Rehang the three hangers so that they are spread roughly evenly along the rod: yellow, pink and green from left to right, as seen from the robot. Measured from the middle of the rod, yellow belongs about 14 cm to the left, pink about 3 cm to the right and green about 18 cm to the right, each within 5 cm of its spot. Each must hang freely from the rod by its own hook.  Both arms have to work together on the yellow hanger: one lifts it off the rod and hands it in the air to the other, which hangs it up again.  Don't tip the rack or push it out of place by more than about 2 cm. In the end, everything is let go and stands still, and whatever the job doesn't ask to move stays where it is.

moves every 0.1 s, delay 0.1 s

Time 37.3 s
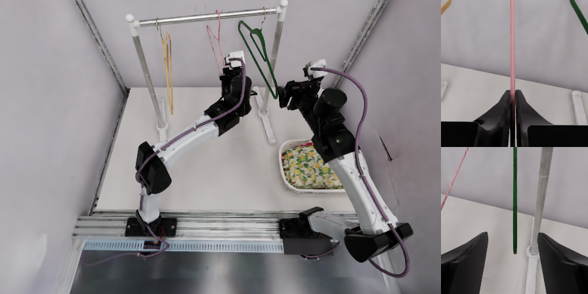C561 R552631383469502595595501531050 L504642407476501597597501524004

L501501496
L501501496
L501501496501499499540
L502501496501499499540
L501502498501500499540
L500503499500500501509
L499504500499500502505
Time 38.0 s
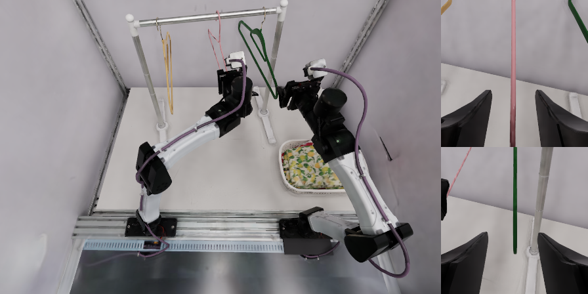C561 R552631383469502595595501531050 L505642406475500597597499525047

hold
hold
hold
L499497497
L500494494
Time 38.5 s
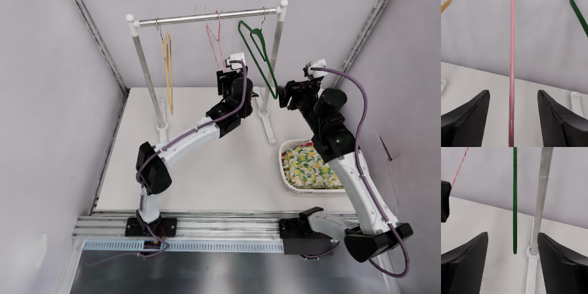C561 R552631383469502595595501531050 L505643406475500597597499525049

L503486483
L505479472
L507475460500502500500
L505470454501503499500
L499467456501502497500
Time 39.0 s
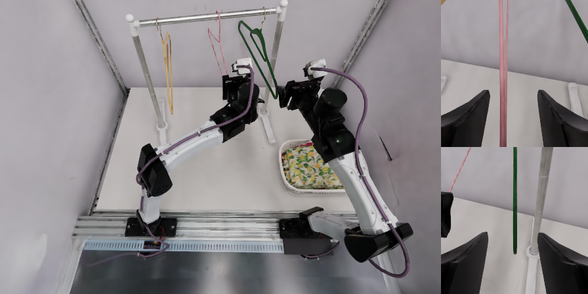C561 R552631383469502595595501531050 L510643399478501597597502522049

L495473460501503498500
L495484466500504500500
L498494472499505501500
L500496477499505502500
L500495481500504501500
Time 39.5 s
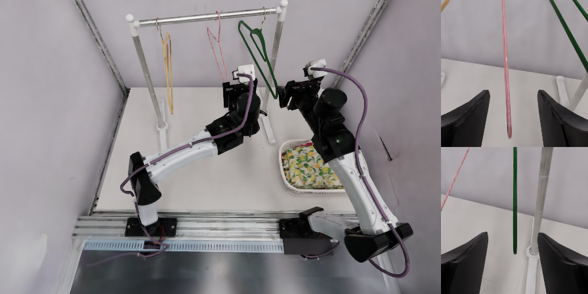C561 R552631383469502595595501531050 L512635385483500599599499517049

L498495485
L497495487500502500500
L497492489500502499500
L497491488500503499500
L496492488500503499500
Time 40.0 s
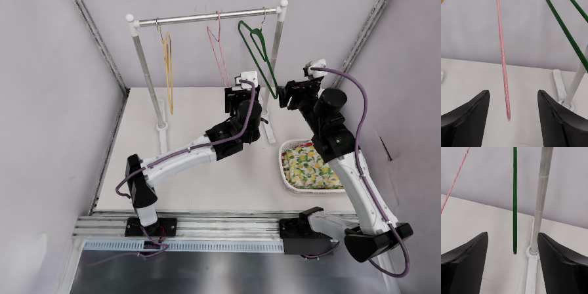C561 R552631383469502595595501531050 L513636380487500599599501513049

L497493487500504499500
L497495490
L497496494
L497496496
L498497497
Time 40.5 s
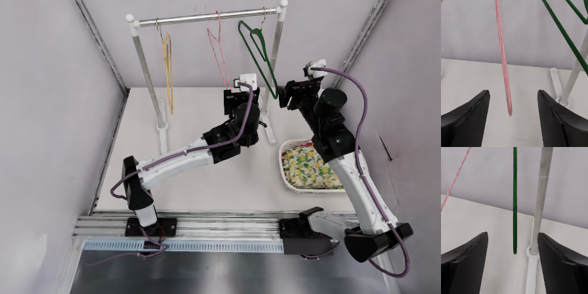C561 R552631383469502595595501531050 L513635377489500599599500511049

L498496498
L498496498
L498496498
L499497498
L500498499
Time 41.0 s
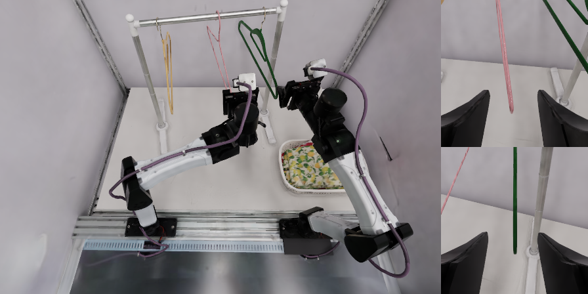C561 R552631383469502595595501531050 L512634377489500599599500511049

L502501500
L503502500
L503502500
L502502500
L501502501
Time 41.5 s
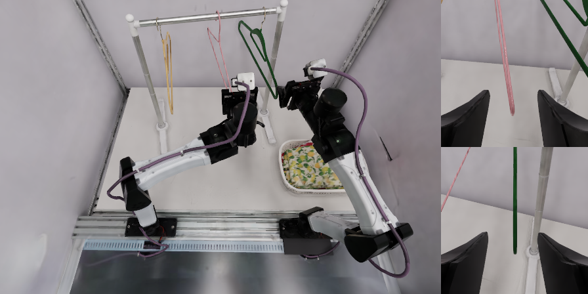C561 R552631383469502595595501531050 L512633377491500600600500509049

L501502501
L501502501
L501502501
hold
L501502501
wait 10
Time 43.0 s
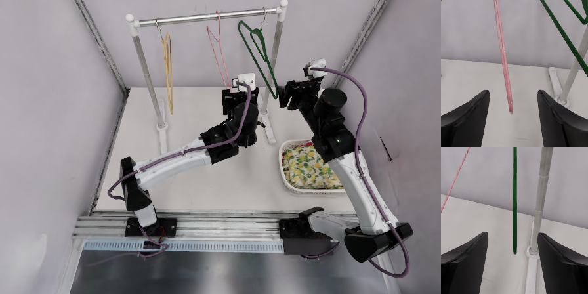C561 R552631383469502595595501531050 L513634377491501600600500509049

done
